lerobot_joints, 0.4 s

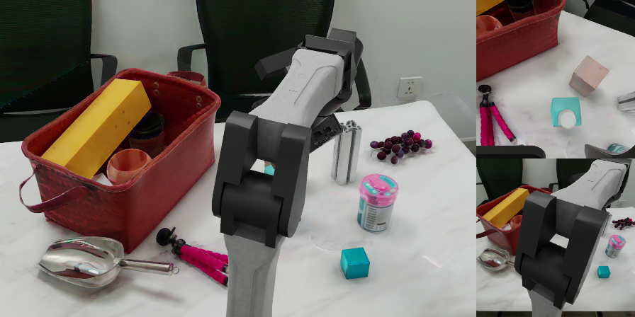R joints -52 99 98 -66 -30 -51, 279 -260 197, 61 4 -79, 10 -99 2, 74. Camera -408 224 821, 70 -38 -60, -48 -88 0
{"j1.pos": -51.6, "j2.pos": 98.7, "j3.pos": 98.2, "j4.pos": -65.6, "j5.pos": -30.5, "j6.pos": -51.1, "grip.pos": 100}

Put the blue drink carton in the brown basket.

{"j1.pos": -53.8, "j2.pos": 103.4, "j3.pos": 101.6, "j4.pos": -68.2, "j5.pos": -31.7, "j6.pos": -55.3, "grip.pos": 100}
